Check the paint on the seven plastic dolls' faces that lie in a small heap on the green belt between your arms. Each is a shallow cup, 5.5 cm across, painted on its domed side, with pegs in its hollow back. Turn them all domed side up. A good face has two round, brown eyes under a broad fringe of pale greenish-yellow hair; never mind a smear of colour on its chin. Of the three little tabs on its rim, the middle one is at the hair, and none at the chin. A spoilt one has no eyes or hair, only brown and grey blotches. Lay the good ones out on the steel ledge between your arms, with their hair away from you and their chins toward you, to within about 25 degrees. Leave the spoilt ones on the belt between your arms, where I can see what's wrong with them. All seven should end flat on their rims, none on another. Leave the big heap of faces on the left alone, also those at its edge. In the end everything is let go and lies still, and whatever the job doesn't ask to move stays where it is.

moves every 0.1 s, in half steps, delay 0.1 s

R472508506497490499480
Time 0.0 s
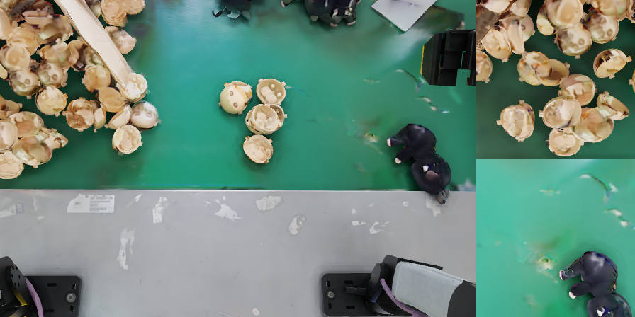C574 R580640320501588548600498500094 L407640318500588547600500501094

R442516511496482500480
R444516510496482500489
R438524513494484500500
R437526515494486500500
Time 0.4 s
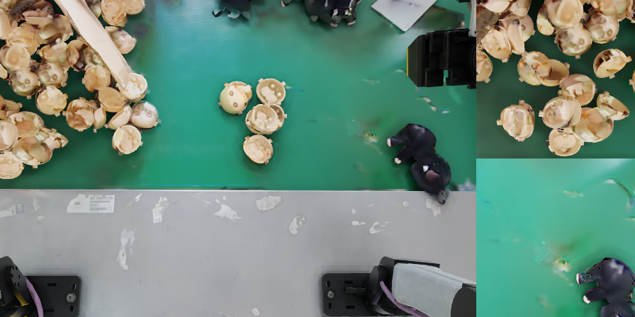C574 R572641321497588547599498510075 L407640318500588547600500501094

R431528515493484498500
R427528517491484499500
R427528517493484498500
R433526515493486498500
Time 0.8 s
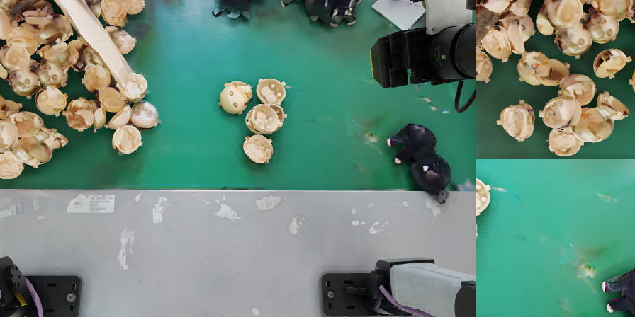C574 R561644324492590544598498522075 L407640318500588547600500501094

R429526516496486500500
R427526517493486498500
R431526515493486498500
R429526516493486498500
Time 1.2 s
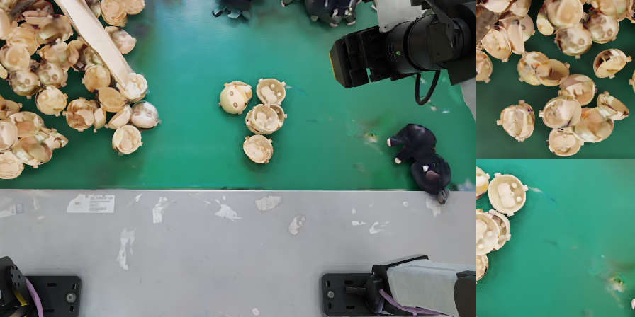C574 R548648326488591539594498533075 L407640318500588547600500501094

R431516520497486499500
R432510519500486500500
R453502516501490502500
R462502512501494502500
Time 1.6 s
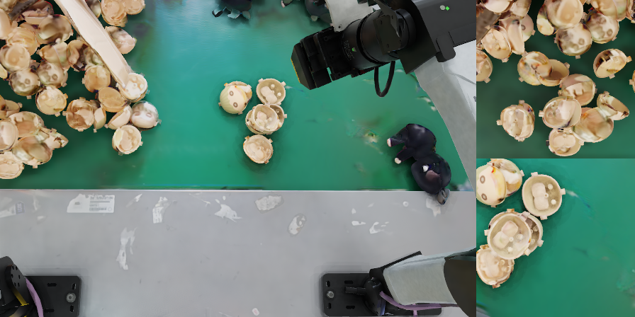C574 R537653328485593534591499542075 L407640318500588547600500501094

R466500511500494500500
R463500510500492500500
R465502509500494500500
R473502508500496500500
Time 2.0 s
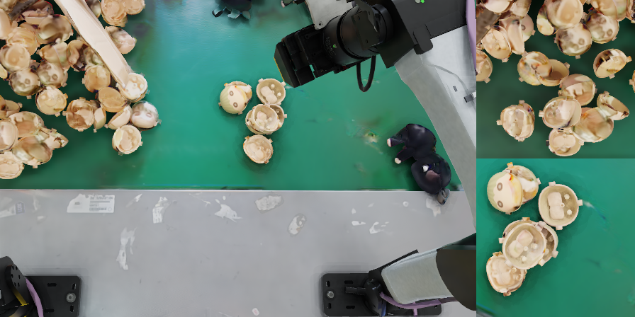C574 R532654329484593533589499546075 L407640318500588547600500501094

R477500507500496500500
R477498507
R479498506500496500500
R479500506
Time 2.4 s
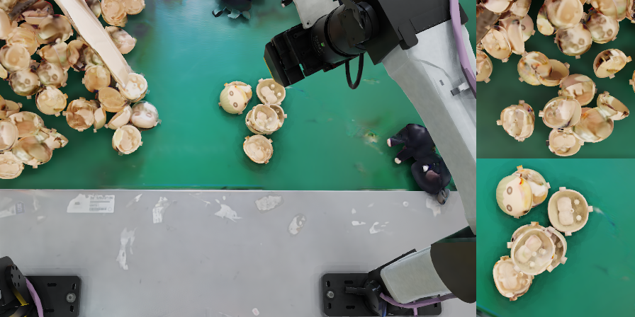C574 R528655330483593532587499549075 L407640318500588547600500501094

R482498504500496500500
R488498502
R493496503
R494496502
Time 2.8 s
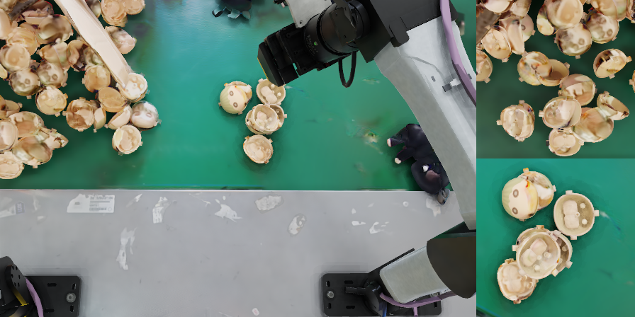C574 R527656330483593532587499550075 L407640318500588547600500501094

R494496502
R494496502
R494496500
R496498500
hold
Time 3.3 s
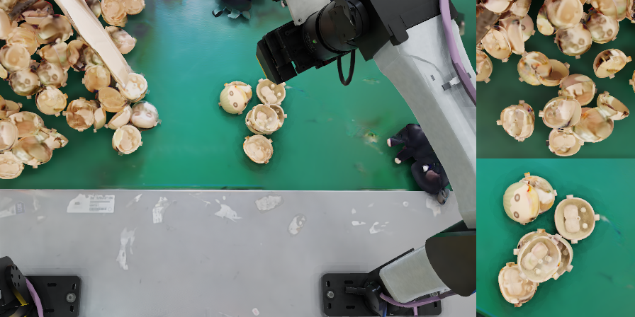C574 R526655331482593532586499550075 L407640318500588547600500501094

hold
R503502497
R502502495
R501502497
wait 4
R502514499501484502500
R504526499501468504500
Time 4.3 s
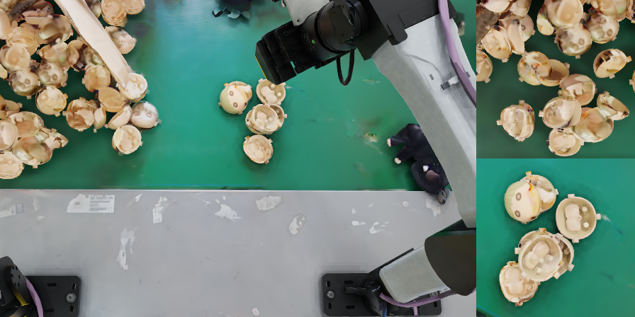C574 R526655331482593532586499551075 L407640318500588547600500501094

R506538500501454504500
R506536500505448507500
R503526503510444509500
R501524502511440513500
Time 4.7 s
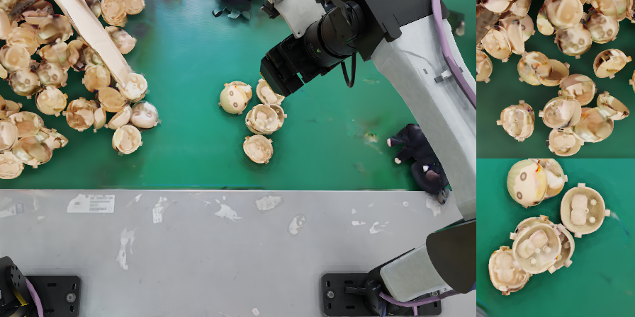C574 R527663330478594524575500566075 L407640318500588547600500501094

R498520501511438513500
R498520501512436515500
R497524499511436513500
R497532497509436512500
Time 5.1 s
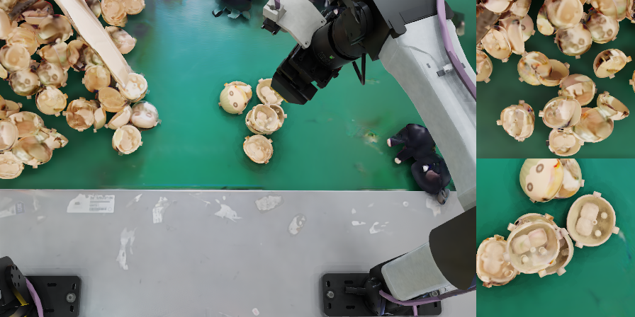C574 R528668331469593519554501584075 L407640318500588547600500501094

R496540495506436511500
R496548495504436511500
R498550494502438510500
R502548493502438510500
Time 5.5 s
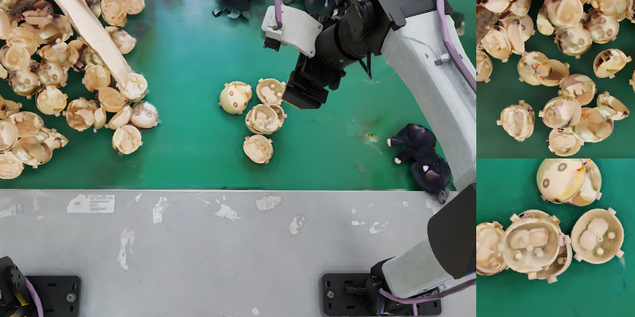C574 R528673331461592511528500596075 L407640318500588547600500501094

R501546491500438513500
R500546489500438513500
R501544487500438513500
R501540485500438511500
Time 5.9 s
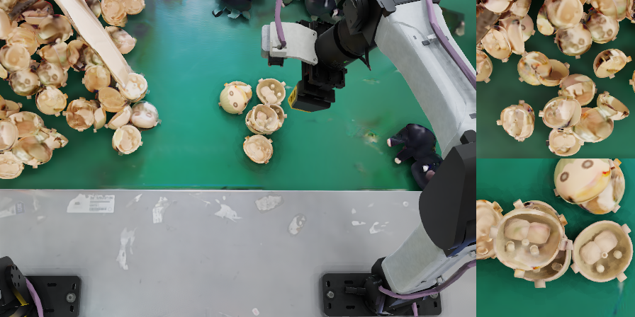C574 R529681332458591501499499600075 L407640318500588547600500501094

R501522485500456511500
R501516487500460511500
R501514485498464511500
R501518487495464510500
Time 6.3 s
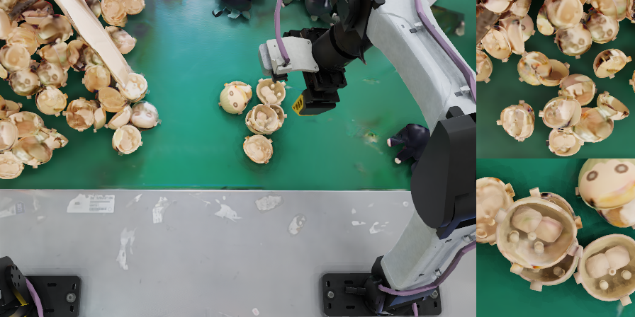C574 R529686331457590492476497597075 L407640318500588547600500501094

R503514484495474508500
R503512484495478508500
R502508482495478508500
R502512482492476507500
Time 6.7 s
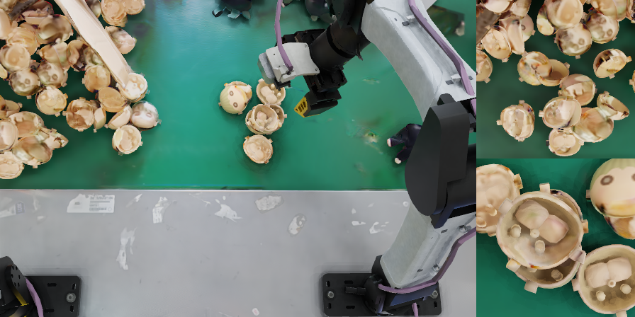C574 R529689331458590487462495593075 L407640318500588547600500501094

R503516484492476507500
R502514482492480507500
R502506482491486505500
R502500482489492506500
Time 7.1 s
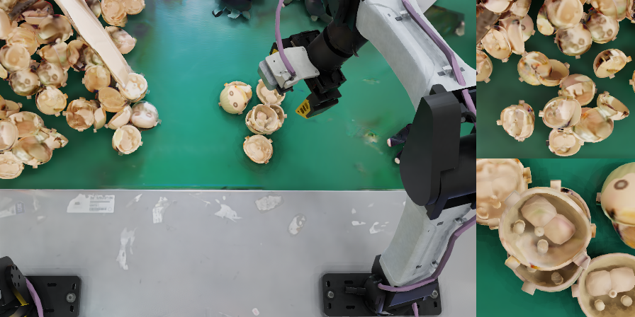C574 R529692331458589483452495588075 L407640318500588547600500501094

R503498484489496506500
R502498482489498506500
R502498482489500504500
R502498482489502504500
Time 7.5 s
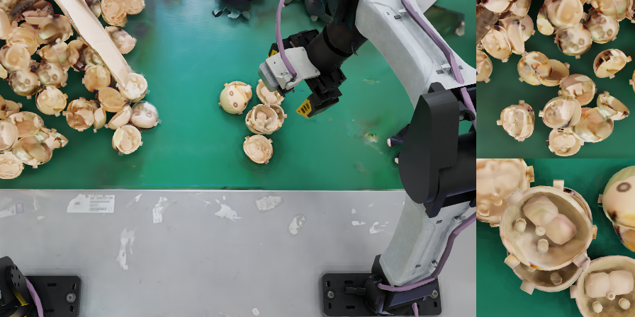C574 R529692331459589482450494586075 L407640318500588547600500501094

R503500484491502504500
R503500490493502503500
R502500493
R500502496
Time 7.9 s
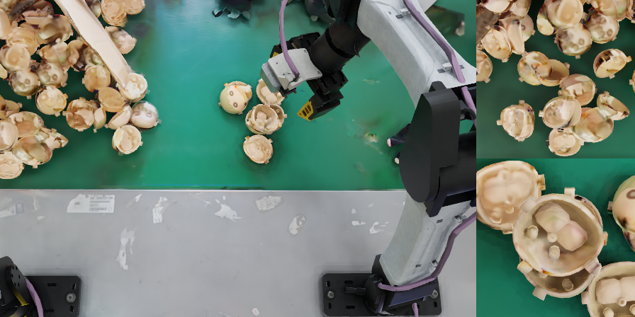C574 R529692330457588479450497587075 L407640318500588547600500501094

hold
hold
hold
R487524494503498497500 L528510494505512490481
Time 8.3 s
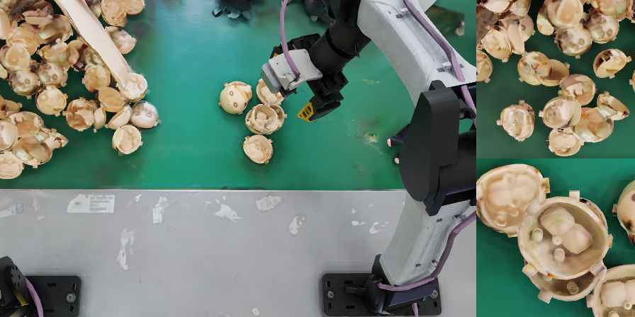C574 R529692329457587478451497587075 L407640318500588547600500501094

R472548489504498494500 L555518488509522479481
R464570484508498493500 L580524480514532469490
R456578487511498489500 L593514480521538464500
R461570498514500491500 L599508484525540463500
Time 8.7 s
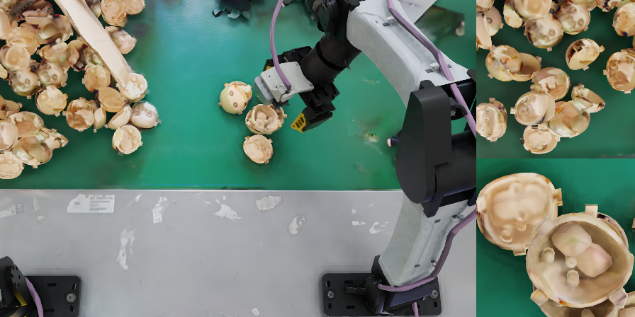C574 R526699325458587475449500586075 L413645315511588547599490494076

R470560511515504494500 L600508488526542462500
R480546516513504495500 L601510490526542460500
R486542514509504495500 L601508490526542460500
R489528511507504495500 L601504490526542460500
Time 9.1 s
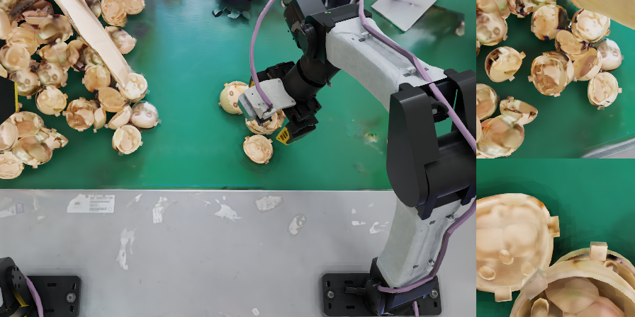C574 R521707324459589478449498586075 L426650311535580549593474476076

R494520507507502495500 L603502489528544460500
R497514503507502495500 L600502488528542460500
R499510503504502494500 L599500486528542460500
R499508503504502494500 L598498487527540458500
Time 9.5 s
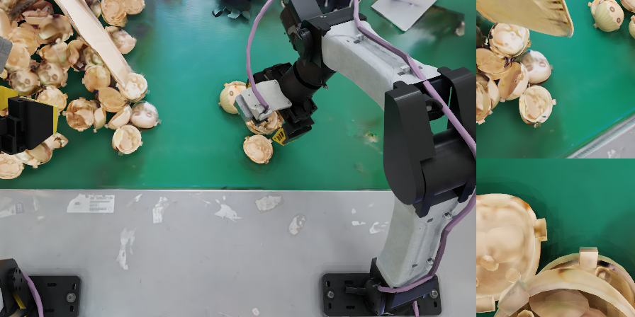C574 R521709325459589479449497586075 L441655308558568546581461456076

R500506504504500494500 L598494487526540456500
R499504503505500496500 L596494487526538456500
L596490487526538456500
R503502501501500497465 L595488486528538455500
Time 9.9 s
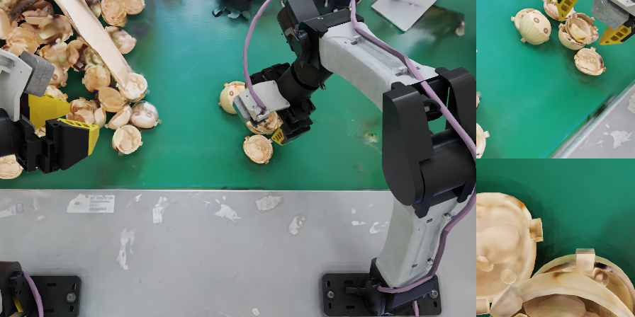C574 R520710325460590480449497586075 L455660305577552538563452439076

R501498502502500499465 L593484486528538455500
R501494502502500499481 L591482487527538453500
R501492502501500502487 L592478489529538453500
R503474503501500502488 L590478490528538455500
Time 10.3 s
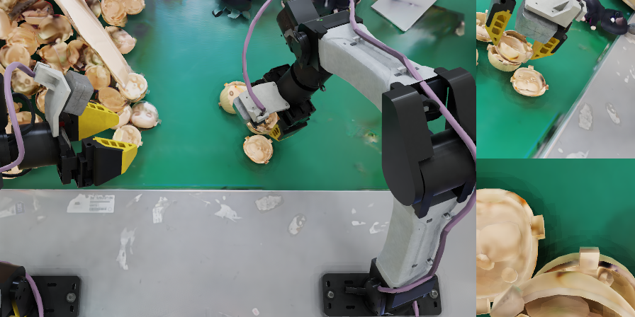C574 R521710325461590480450497586053 L469664302591534525541447426076

R506460504501500502488 L582474490529534457500
R506454504 L562462494529526463500
R505442507 L547456495528520468500
R504436505 L537454495526518473500
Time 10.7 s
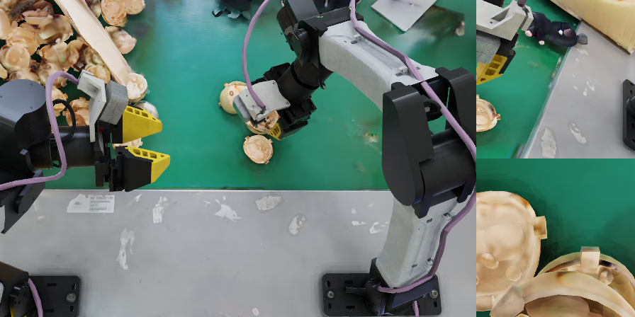C574 R521709325462590479450498586052 L481667300598518512520446419076

R503436503 L531464492521516477500
R505440502 L524476491516514481500
R504448500 L519482488513512484500
R506452500 L517482487512510487500
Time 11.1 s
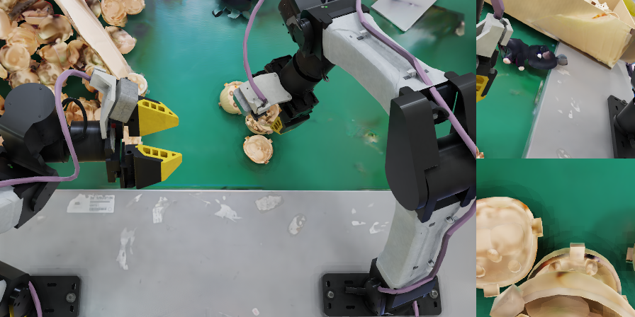C574 R520703325461590480450498586052 L486665300599508507510450414076

R504454500 L515484488510510488500
R504454500 L515486488509510490500
R503452501 L514492491507508491500
R503458501 L511492489505508492500
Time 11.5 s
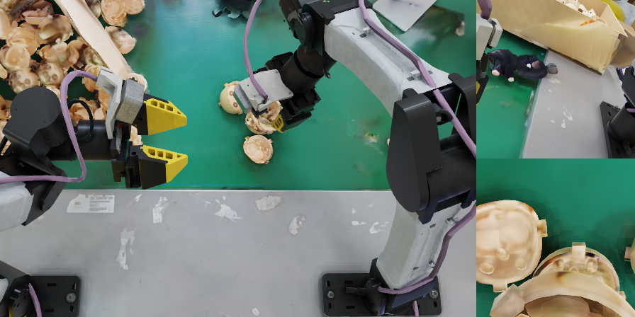C574 R521700325462590479450499586052 L488664300600504504505452412076

R503464503 L507492491506506493500
R505468502 L503492490505504496500
R503470503 L501494491505504496500
R504472505 L501496491
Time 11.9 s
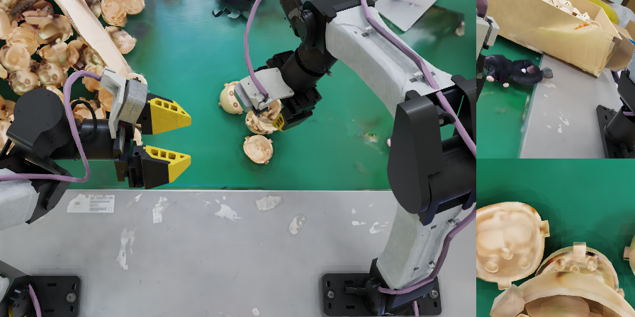C574 R521699325462590479450499586052 L489663300600502502503453412076

R504472505505500502490 L501496491
R501474504 L500498494
R503484503
R503494501
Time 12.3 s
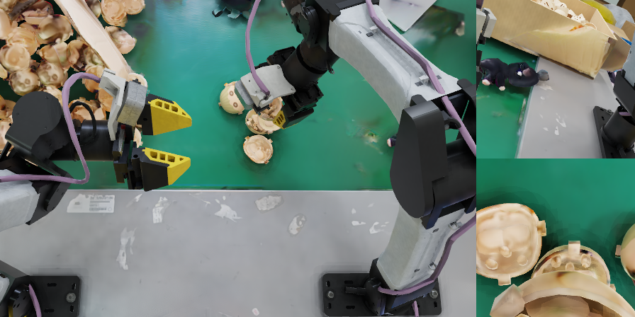C574 R520695325461590481450497586052 L489663299600500501501455411076

hold
R502504499
R500504500
R500504500
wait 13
R495490493509506512490
R490474485520512525490
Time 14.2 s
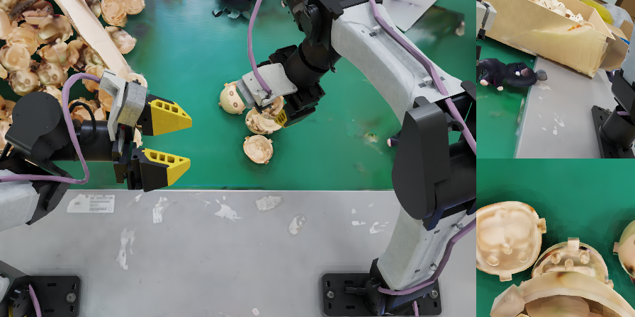C574 R521695325461590481450496586052 L489663299600500500500455411076

R485458476529516536490
R473436485537518546490
R464430494541516551490
R462438495538514554490
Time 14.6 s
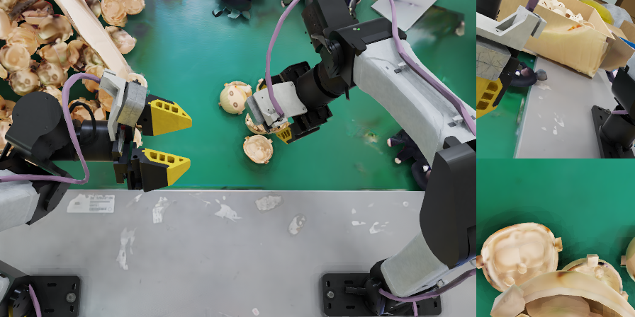C574 R521692319449585493456481588052 L489663299600500500500455411076

R463442493536510555490
R465440492535508558490
R463434493537504559490
R462430491537502559490
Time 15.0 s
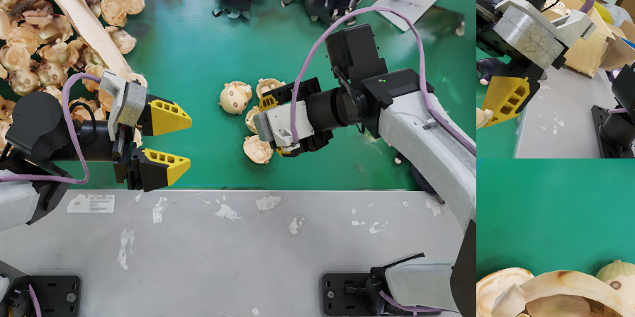C574 R519687314431572508468460586052 L489663299600500500500455411076

R462426489537496559490
R465424486537494559490
R466422485539488558490
R468422482541486557490
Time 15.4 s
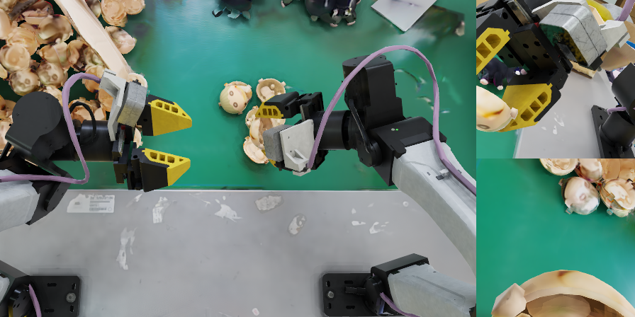C574 R515681309416551517481442579052 L489663299600500500500455411076

R469418480542480555490
R472416476544476554490
R477426485536480540490
R481428484535480536490
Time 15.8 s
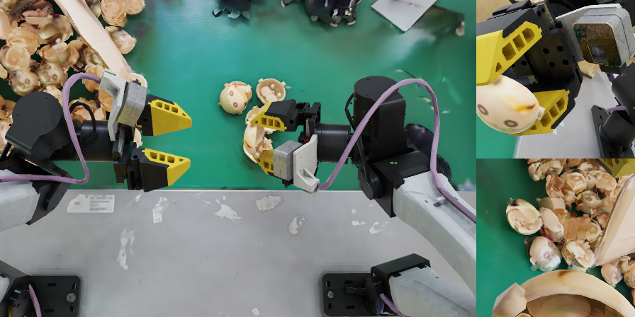C574 R512676305405528516491428569052 L489663299600500500500455411076

R483432483534480532490
R485444478530480529490
R489458483523484521490
R490462485522486518490
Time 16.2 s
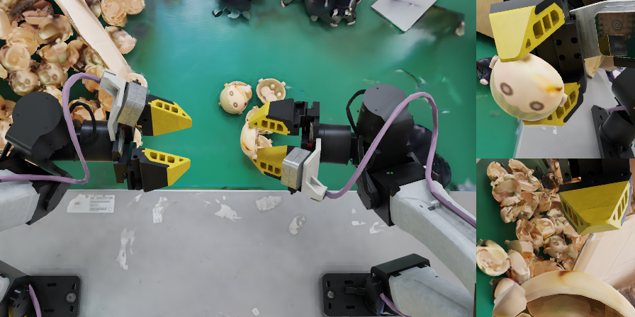C574 R510670303401513511496419559052 L489663299600500500500455411076

R490464485521486516490
R491468482520486514490
R491470482520486514490
R490470480520486514490
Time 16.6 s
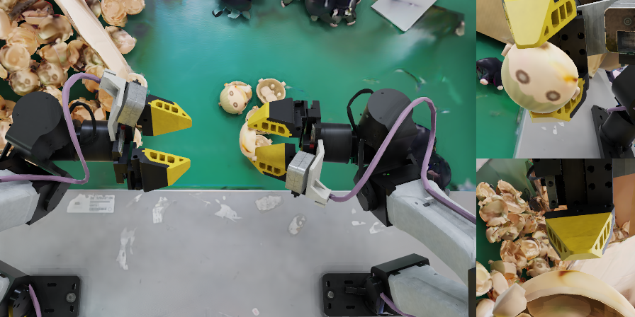C574 R509666302400506506498415552052 L489663299600500500500455411076

R491474482517488511490
R492478484512490508490
R493482488509494507490
R494488489506496504490
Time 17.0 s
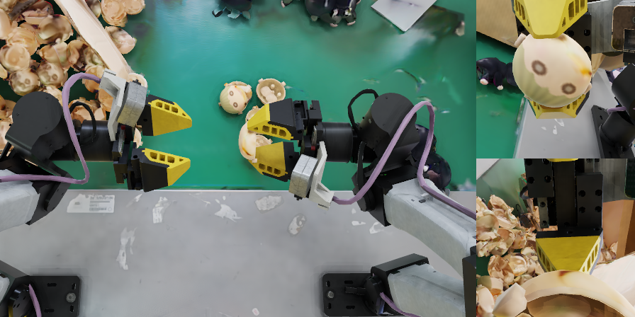C574 R509664300400501502500412547052 L489663299600500500500455411076

R495492491
R493492492
R496494495
R497494497
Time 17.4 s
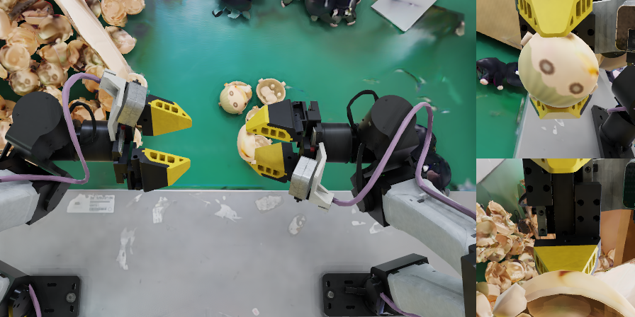C574 R508663299400500500500411546052 L489663299600500500500455411076

R500496500
hold
hold
hold
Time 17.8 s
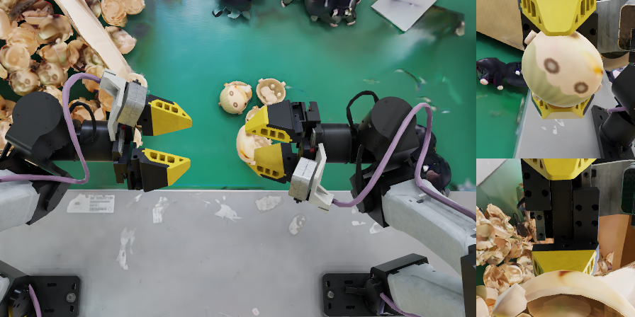C574 R508663299400500500500411545052 L489663299600500500500455411076

L530498499497500499500
L560496501497502497500
L559494503
L567478513501498491500
L573466517504494488500
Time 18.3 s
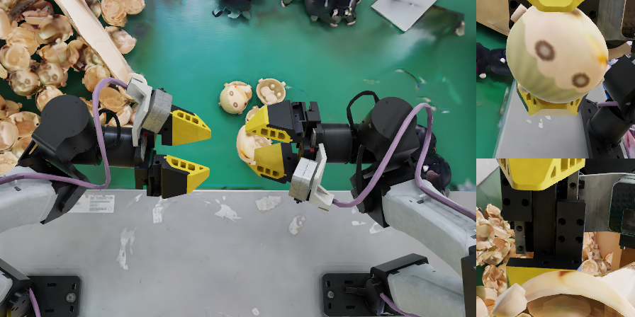C574 R508662299400500500500411545052 L497666296600502496498449414076

L562466517506494487500
L555468516507494489500
L549468516509492490500
L544468515510494492500
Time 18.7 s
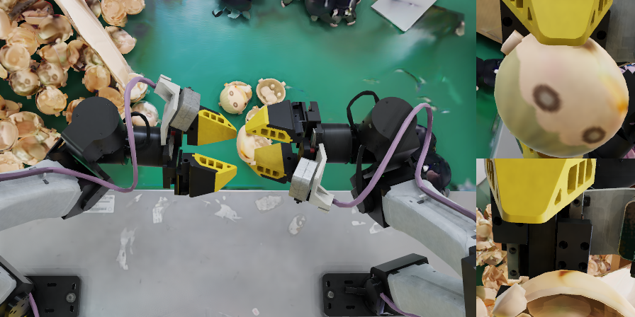C574 R508662299400500500500411545052 L506666297600501496497448415076

L540472510508496493500
L524476512508496493500
L515482511507496495500
L510482509507496495500
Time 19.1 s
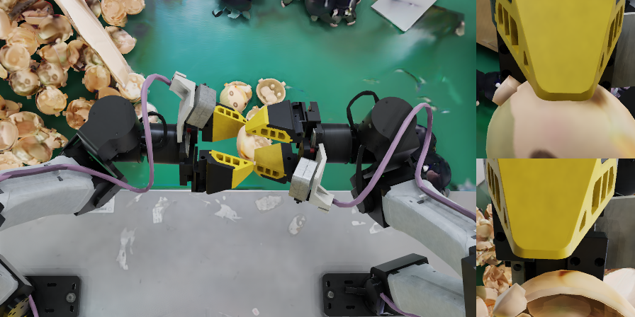C574 R508662299400500500500411545052 L511664298600500497498449414076

L507478508506498493500
L507480506507498495500
L507480506507498495500
L504482505507498495492
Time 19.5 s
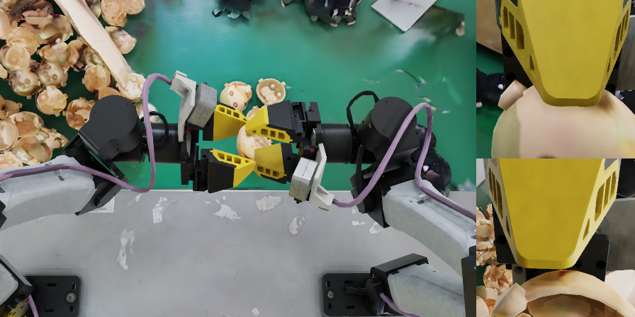C574 R508662299400500500500411545052 L511664298600499498498449414076

L501486502505500496492
L500492500503500497467
L500492500503500497471
L501494502504500499484
